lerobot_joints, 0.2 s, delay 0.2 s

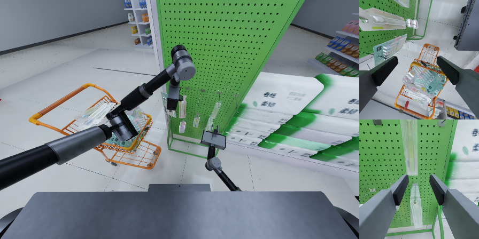R joints 98 -83 -127 -96 -74 56 80, 585 -264 753, 95 -31 0, -31 -95 -1, 33. L joints -150 -110 149 -85 -30 130 20, 574 47 971, 27 16 -95, -96 6 -26, 64. Torso joints 416. Base. Camera 145 0 1358, 64 0 -77, 0 -100 0
{"right_j1.pos": 97.8, "right_j2.pos": -83.5, "right_j3.pos": -126.9, "right_j4.pos": -96.0, "right_j5.pos": -74.3, "right_j6.pos": 56.3, "right_j7.pos": 80.3, "right_grip.pos": 40, "left_j1.pos": -150.0, "left_j2.pos": -110.4, "left_j3.pos": 148.7, "left_j4.pos": -85.4, "left_j5.pos": -29.9, "left_j6.pos": 130.3, "left_j7.pos": 20.0, "left_grip.pos": 78, "t1.pos": 416.0, "forward.pos": 0.0, "left.pos": 0.0, "turn_left.pos": 0.0}

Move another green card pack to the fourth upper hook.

{"right_j1.pos": 98.1, "right_j2.pos": -84.8, "right_j3.pos": -129.8, "right_j4.pos": -80.0, "right_j5.pos": -86.0, "right_j6.pos": 55.0, "right_j7.pos": 98.4, "right_grip.pos": 39, "left_j1.pos": -150.0, "left_j2.pos": -110.4, "left_j3.pos": 148.7, "left_j4.pos": -85.4, "left_j5.pos": -29.9, "left_j6.pos": 130.3, "left_j7.pos": 20.0, "left_grip.pos": 78, "t1.pos": 416.0, "forward.pos": -0.1, "left.pos": 0.0, "turn_left.pos": 0.0}
